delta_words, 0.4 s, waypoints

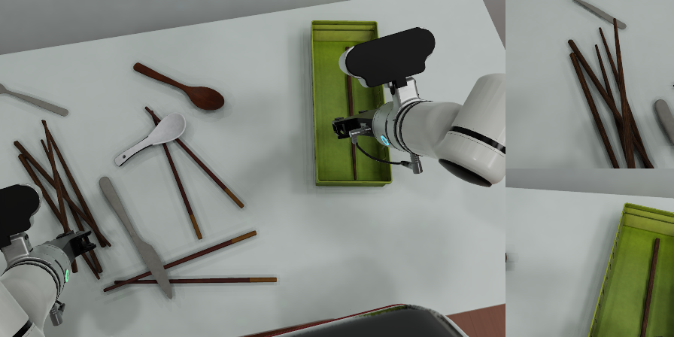R 147 676 354, -15 86 48, 95 0 30, 31. L -260 711 185, -17 87 47, 94 1 33, 6. Camera 781, 0 92 38, 100 0 0

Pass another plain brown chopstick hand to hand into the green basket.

R left 19 up 15 near 27 ccw 24 open 1 L right 51 up 14 away 9 cw 25 close 6
